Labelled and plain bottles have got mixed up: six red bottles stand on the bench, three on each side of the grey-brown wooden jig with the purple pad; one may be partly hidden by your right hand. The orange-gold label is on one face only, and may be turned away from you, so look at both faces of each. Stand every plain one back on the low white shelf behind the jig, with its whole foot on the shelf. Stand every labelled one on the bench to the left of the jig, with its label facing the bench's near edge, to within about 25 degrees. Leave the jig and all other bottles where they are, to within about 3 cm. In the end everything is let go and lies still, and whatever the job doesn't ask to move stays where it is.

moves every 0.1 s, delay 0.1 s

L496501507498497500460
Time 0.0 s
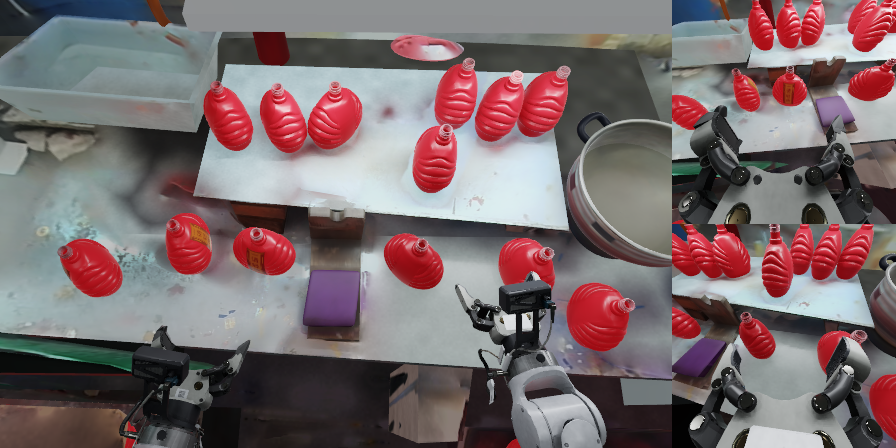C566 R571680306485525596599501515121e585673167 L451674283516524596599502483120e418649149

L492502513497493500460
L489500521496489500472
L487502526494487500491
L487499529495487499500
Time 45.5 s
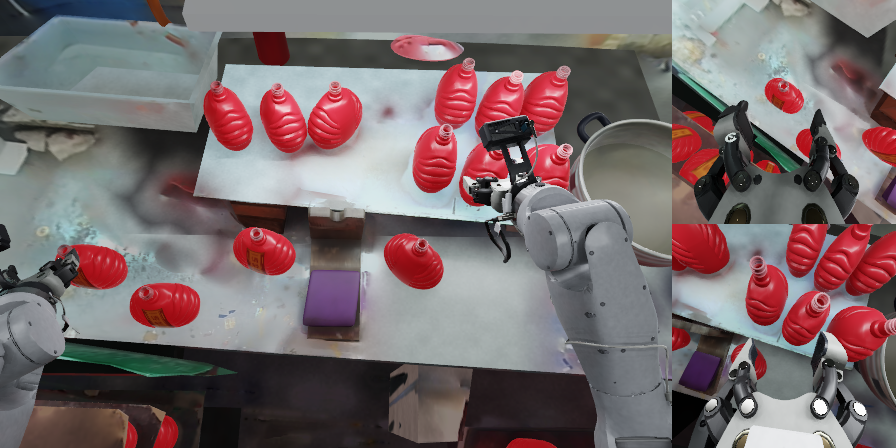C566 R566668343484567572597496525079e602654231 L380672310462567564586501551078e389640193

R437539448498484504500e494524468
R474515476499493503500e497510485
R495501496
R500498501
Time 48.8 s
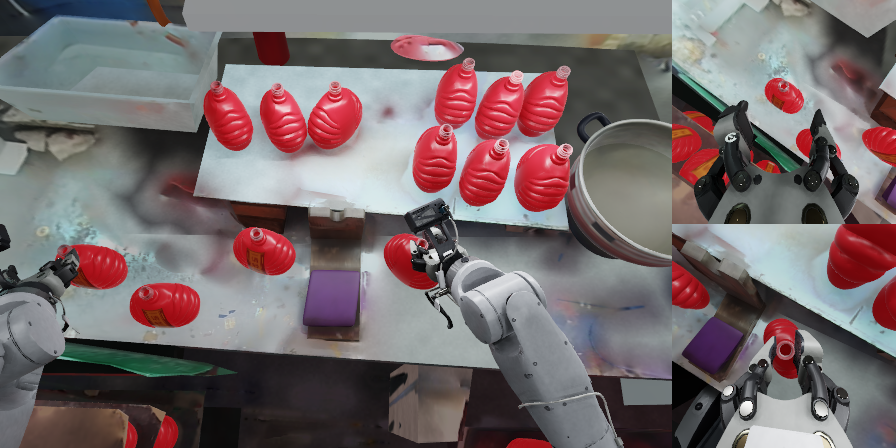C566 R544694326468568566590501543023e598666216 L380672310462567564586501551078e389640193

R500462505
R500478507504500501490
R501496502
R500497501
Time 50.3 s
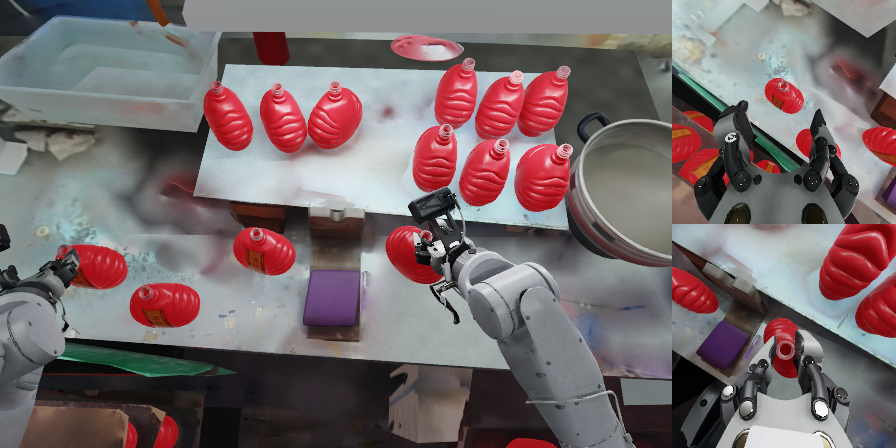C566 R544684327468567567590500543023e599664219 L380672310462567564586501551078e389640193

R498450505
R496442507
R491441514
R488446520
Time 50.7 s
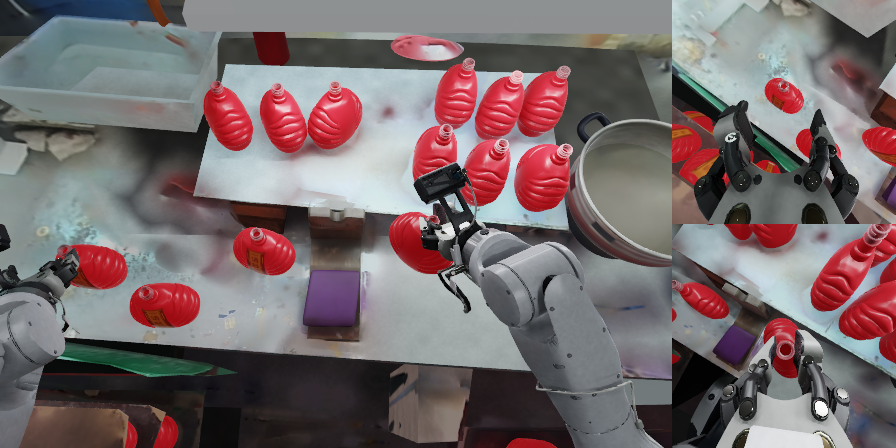C566 R543666329468568566590500543023e598659227 L380672310462567564586501551078e389640193

R484465525e492471534
R481480528500501500490e492473530
R483494530
R482497531
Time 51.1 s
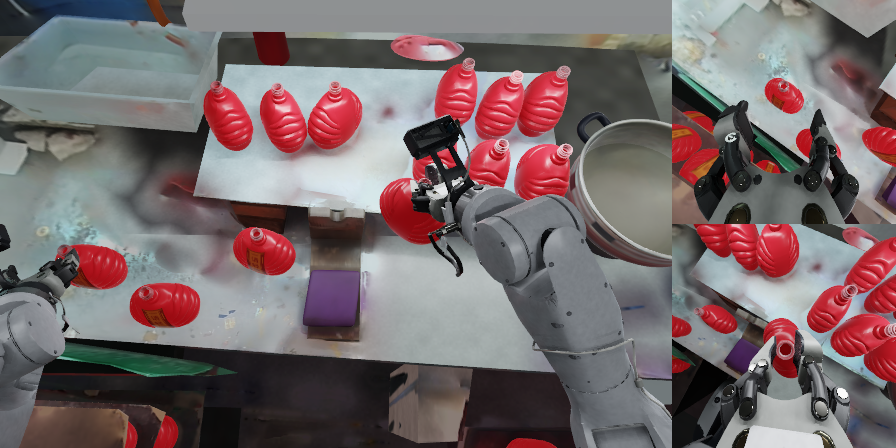C566 R538653339468567567591500542023e594649240 L380672310462567564586501551078e389640193

R479499530
R480500530
R479499530e479478518
R480500530e478476518
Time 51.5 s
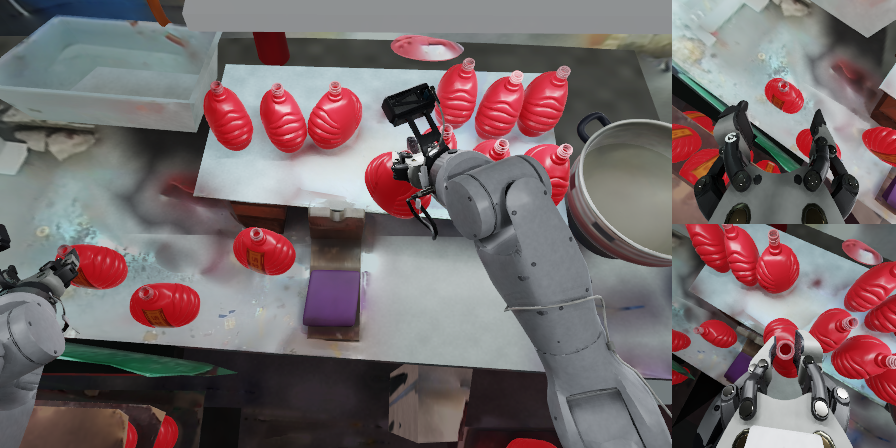C566 R531653352469567567591500542023e585643248 L380672310462567564586501551078e389640193

R481501530499501500490
R481504529
R486503516
R490509511
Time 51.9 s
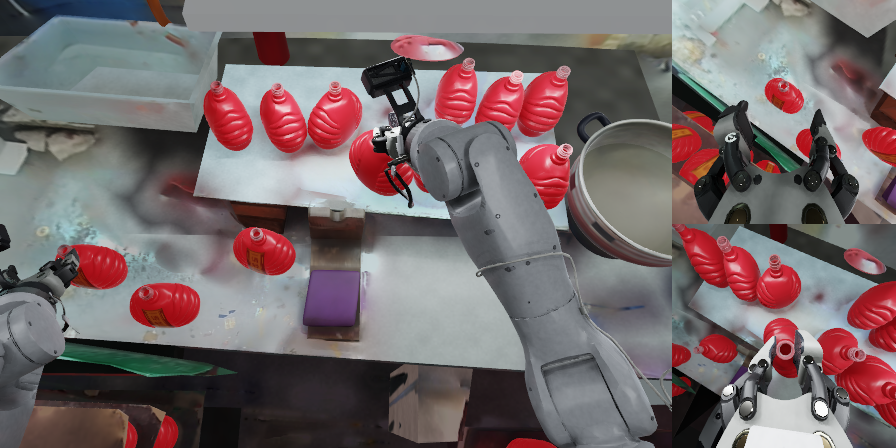C566 R524653364469567567591501541023e576634254 L380672310462567564586501551078e389640193

R492516512
R492519511
R495510506
R497508502
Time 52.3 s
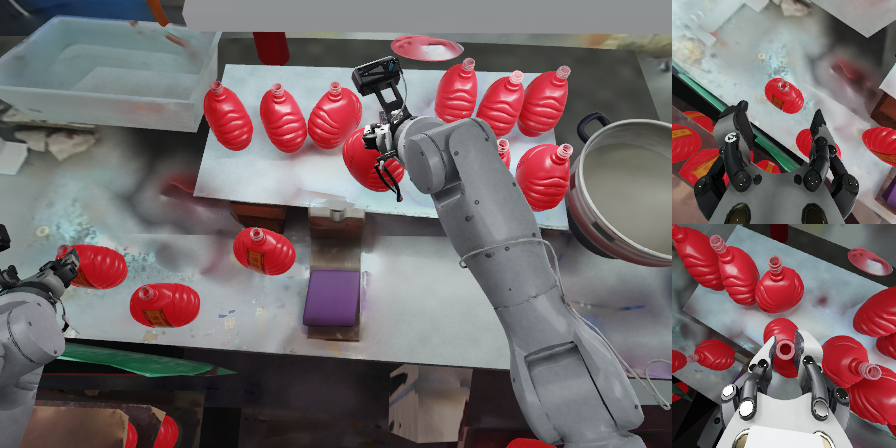C566 R522659368469567567591501541023e571631255 L380672310462567564586501551078e389640193

R499510501
R499513499
R499513499
R499511500
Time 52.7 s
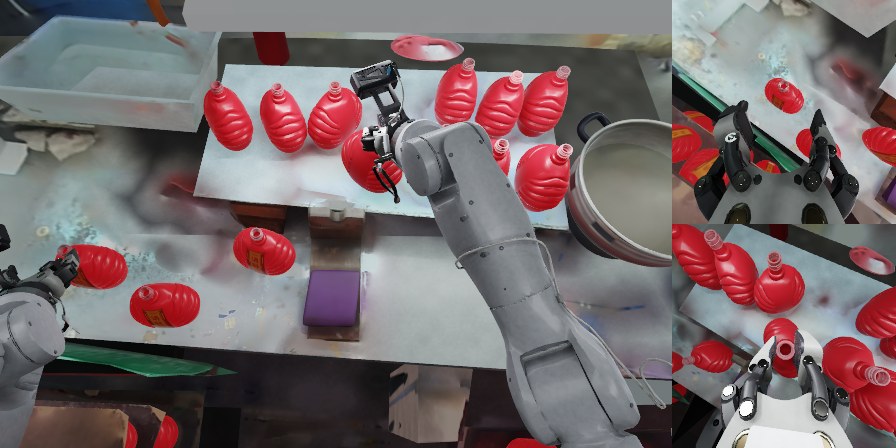C566 R521661369469567568591501541023e570631255 L380672310462567564586501551078e389640193

R499511499
R499511499
R499511499
R499508499
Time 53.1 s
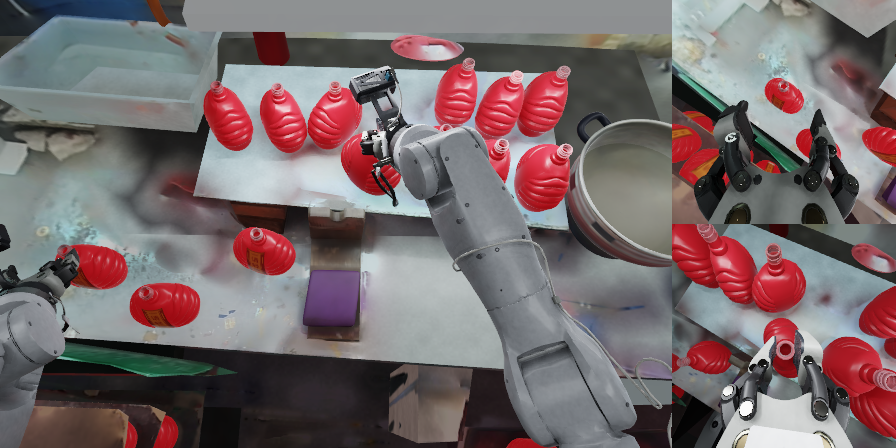C566 R521665369469567568591501541023e570632255 L380672310462567564586501551078e389640193

R499505499
R499503499
R499502499
R499502499
R499502499
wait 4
R501500500500500500540
R501500500500500500540
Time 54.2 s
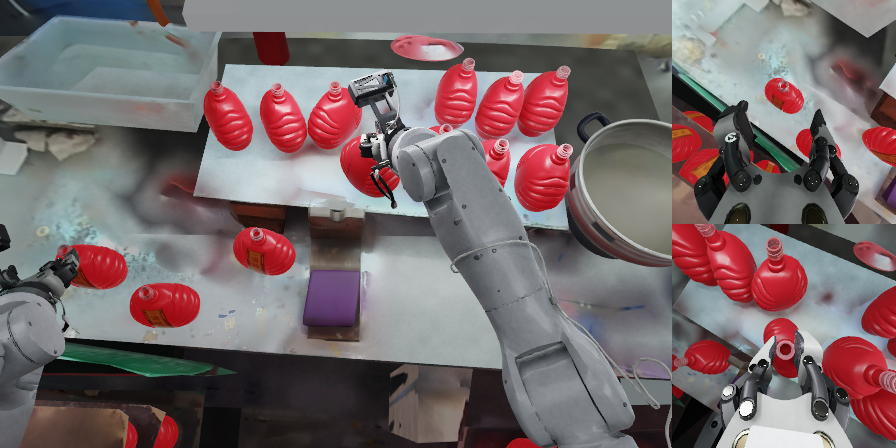C566 R521666369469567567591501541026e569632255 L380672310462567564586501551078e389640193

R501500500500501500540
R502502500500501499530
R501492499500500499517
R500481499499500500508
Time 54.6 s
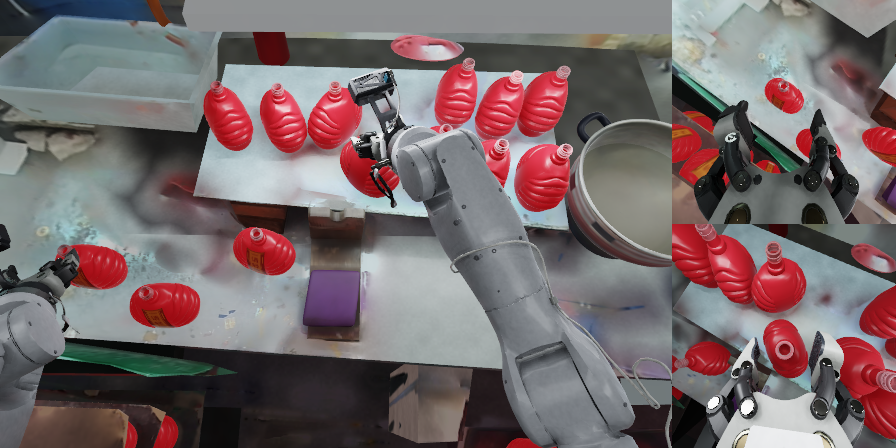C566 R521665369470567568591500541075e570632255 L380672310462567564586501551078e389640193

R504466495
R507459489
R511459480
R514462474
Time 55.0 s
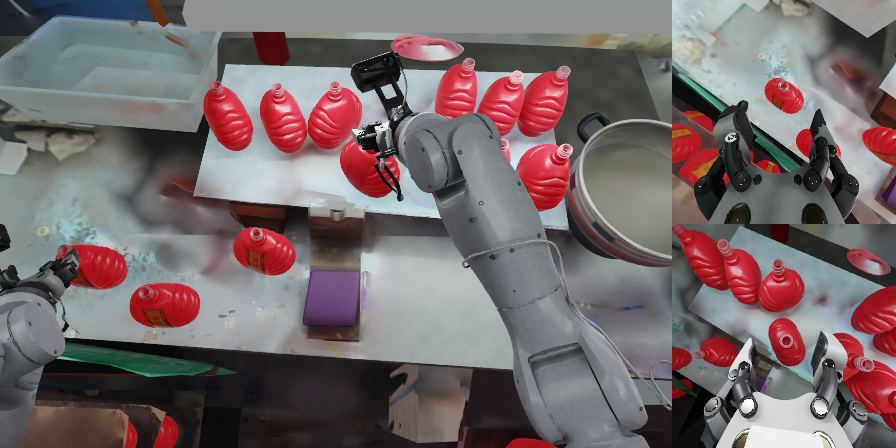C566 R522652365469568567591501541079e573631255 L380672310462567564586501551078e389640193

R516466471
R517468470
R511481483
R505494496
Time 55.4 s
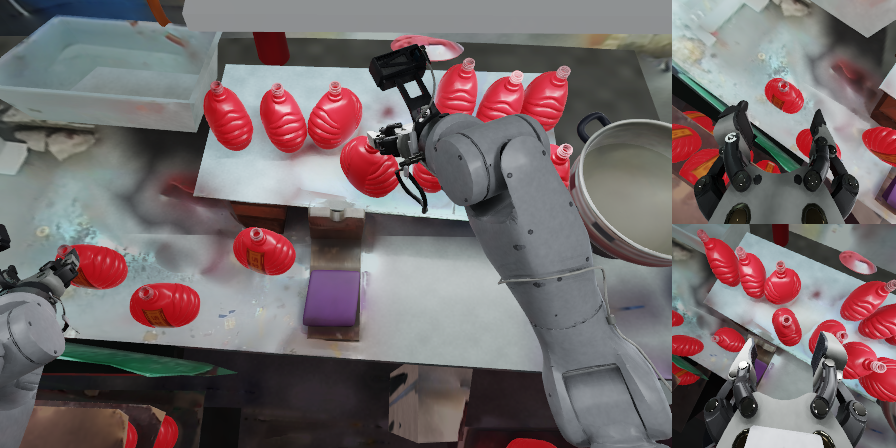C566 R527639354469567567591501541079e581633253 L380672310462567564586501551078e389640193

R502503499
R501502499
hold
hold
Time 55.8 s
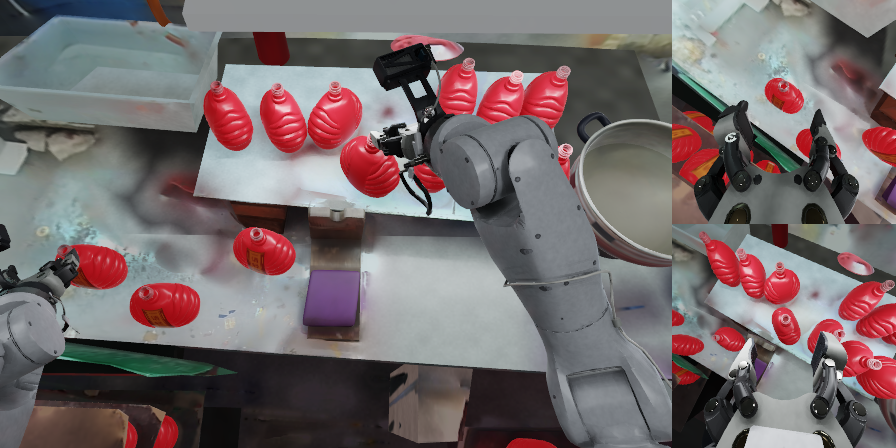C566 R528638353469567567591501541079e583634253 L380672310462567564586501551078e389640193

hold
hold
hold
hold
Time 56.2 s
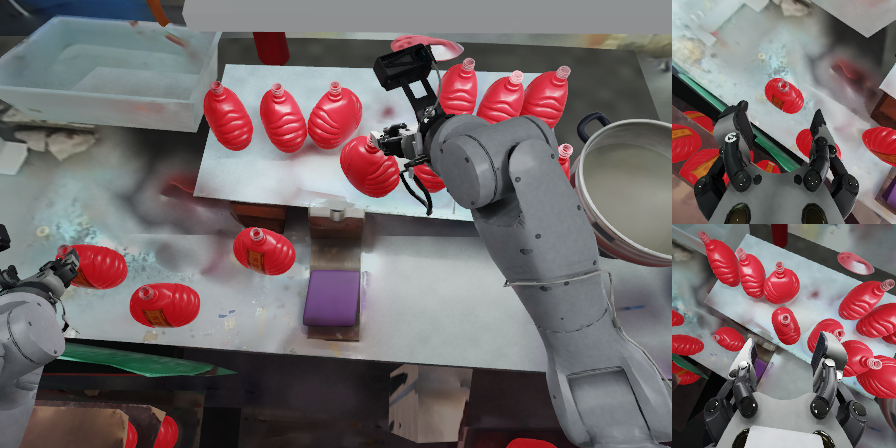C566 R528638353469567567591501541079e583634253 L380672310462567564586501551078e389640193

hold
hold
hold
hold
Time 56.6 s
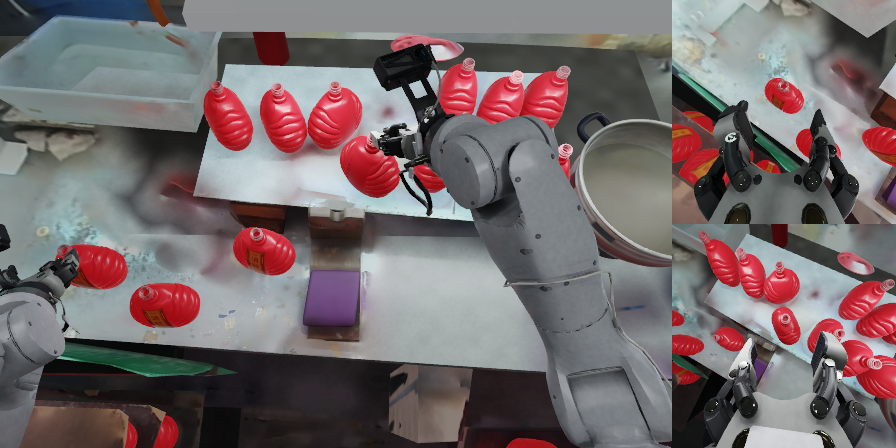C566 R528638353469567567591501541079e583634253 L380672310462567564586501551078e389640193

hold
hold
hold
hold
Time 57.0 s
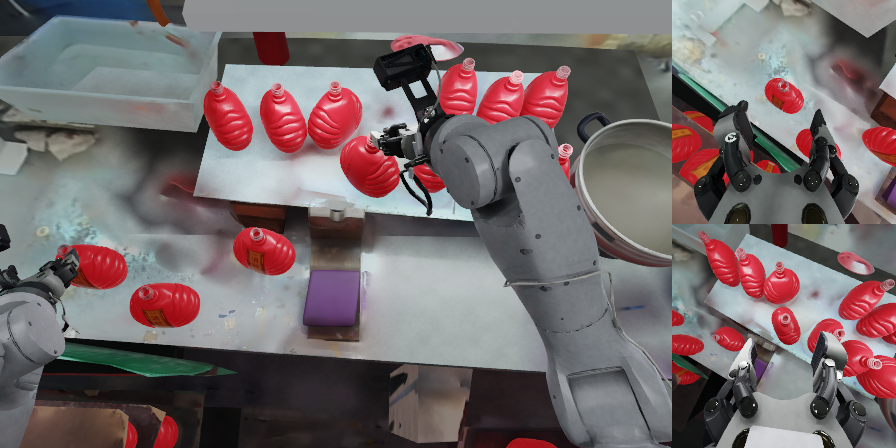C566 R528638353469567567591501541079e583634253 L380672310462567564586501551078e389640193

done
